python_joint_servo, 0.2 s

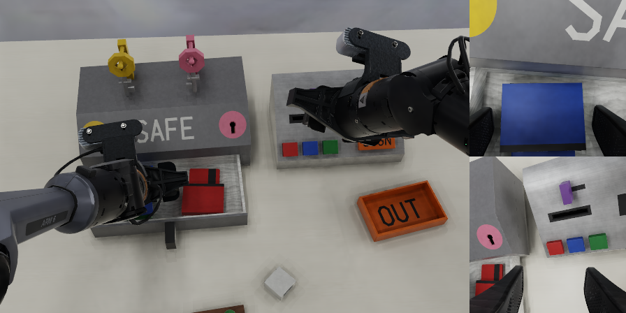R joints 16 101 -71 4 33 32, 404 -102 167, 50 24 -83, -10 -94 -33, 46. L joints -29 110 -53 58 21 -86, 392 175 38, 53 7 -85, 14 -99 0, 78. Camera -16 37 729, 55 -2 -84, -4 -100 0
right.servo_j([0.287, 1.757, -1.247, 0.066, 0.575, 0.557])
right.gripper.move(0.046)
left.servo_j([-0.508, 1.929, -0.931, 1.012, 0.358, -1.503])
left.gripper.move(0.078)

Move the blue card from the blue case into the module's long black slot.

right.gripper.move(0.075)
left.gripper.move(0.038)
